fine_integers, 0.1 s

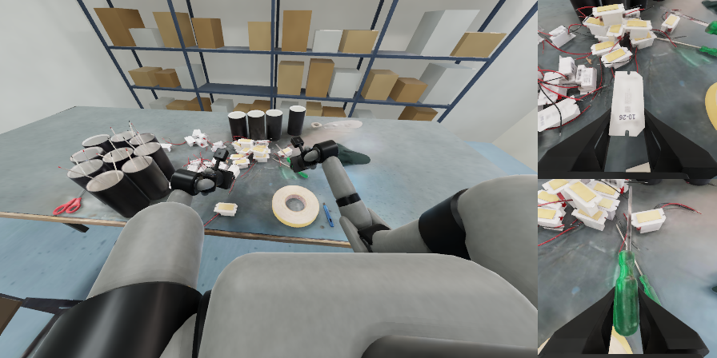R 602 -60 77, 58 26 -77, 40 -92 -1, 29. L 515 231 88, 71 -24 -66, -32 -95 0, 42. Base. Camera 64 61 547, 69 0 -72, 0 -100 1
60162,-6048,7746,-27640,-5767,-9920,2901,51499,23081,8832,27109,-4471,12319,4204,0,0,0

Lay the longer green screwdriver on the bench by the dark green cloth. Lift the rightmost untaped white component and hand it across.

59793,-8948,8510,-27734,-5798,-10118,0,50047,21298,8843,26630,-5618,11974,0,-2,0,-3
